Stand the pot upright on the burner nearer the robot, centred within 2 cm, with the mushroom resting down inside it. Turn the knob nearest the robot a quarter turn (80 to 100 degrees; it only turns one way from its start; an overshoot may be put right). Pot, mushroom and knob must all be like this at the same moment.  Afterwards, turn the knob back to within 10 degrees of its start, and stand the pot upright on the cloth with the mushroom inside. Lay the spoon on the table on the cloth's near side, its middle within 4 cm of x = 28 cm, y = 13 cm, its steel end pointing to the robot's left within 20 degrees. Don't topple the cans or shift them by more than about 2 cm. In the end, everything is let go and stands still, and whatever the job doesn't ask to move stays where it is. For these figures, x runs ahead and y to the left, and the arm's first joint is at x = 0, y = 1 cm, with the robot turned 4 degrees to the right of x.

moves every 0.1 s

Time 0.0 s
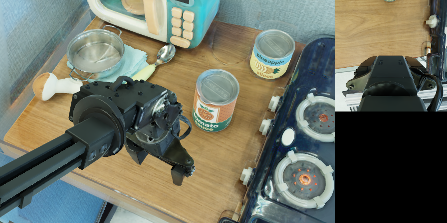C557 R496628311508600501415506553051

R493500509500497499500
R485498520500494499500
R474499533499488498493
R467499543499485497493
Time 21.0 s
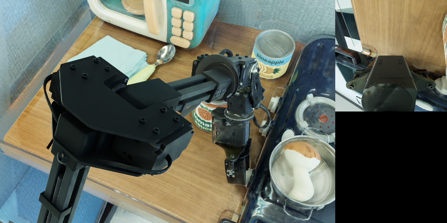C557 R524643314508587451464457417026

R499499499499501500474
R499500499499500500474
R499500499500500500474
R499500499506501497490
R500500499513501494490
R499499500517500493490
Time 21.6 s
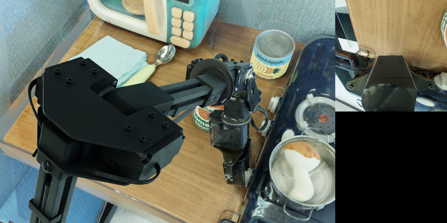C557 R524643314514591461462469413026

R500499500517500492490
R500499500517501493490
R500498501517501493490
R500499500510501496514
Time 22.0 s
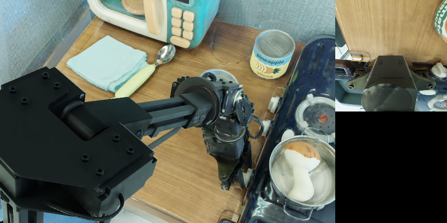C557 R524643314524595482460493409027

R500499499504501500513
R499500500501501501511
hold
hold
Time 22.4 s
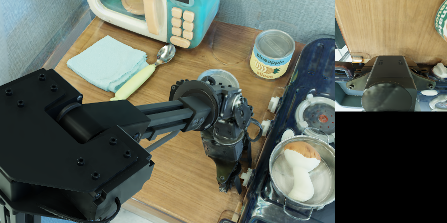C557 R524644314523596483459494409038

R501498501
hold
R500500500494500503500
R500500500487500506500
R500500501483500508500
R500501502483499508500
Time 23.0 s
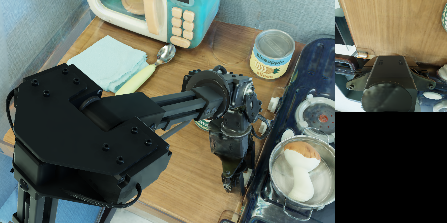C557 R525643312516594470458479412038

R499502501483499508500
R499502501483499508500
R499502502489498505461
R499502502496498501461
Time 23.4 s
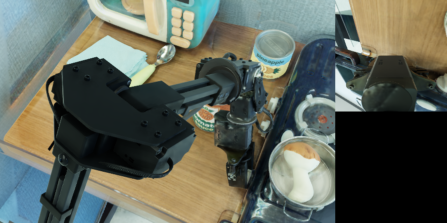C557 R525644313507588452461458418026

R499499500498499500474
R499499500498499500474
R499499500498499500474
R499499500505499497490
R499500500512499494490
R499500500516500492490
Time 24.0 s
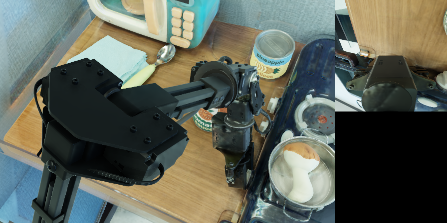C557 R525644313511590458460465415026

R500499500517500493490
R500498500517500493490
R500498500517500493490
R500499499517500493490
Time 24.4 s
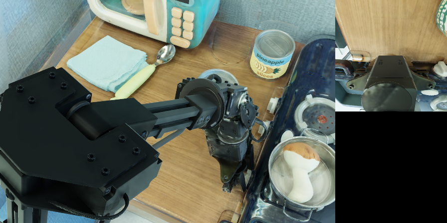C557 R525644313523596482457494410026

R500499500516500493490
R500498500516500493490
R500499500516500493490
R501499500517500492490
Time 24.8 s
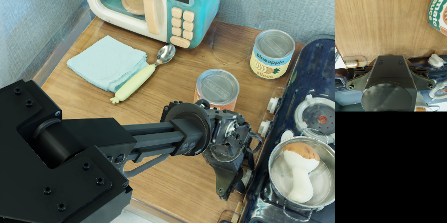C557 R525644314533594505458519411026

R500499499517500493490
R500499500516500493490
R501498500516500492490
R500499500517501492490
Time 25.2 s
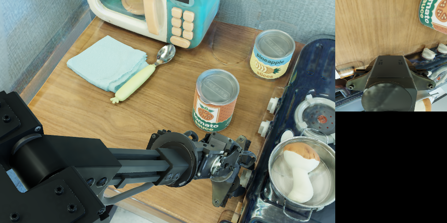C557 R525644314543586527462544419026

R500499500518500492490
R500499499515500493490
R500499499513501494490
R501499500512500494490
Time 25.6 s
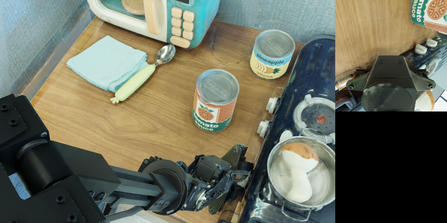C557 R525643314551574544467564431026

R501500500512500494490
R501500499507500497514
R501499499502500499506
R501498500
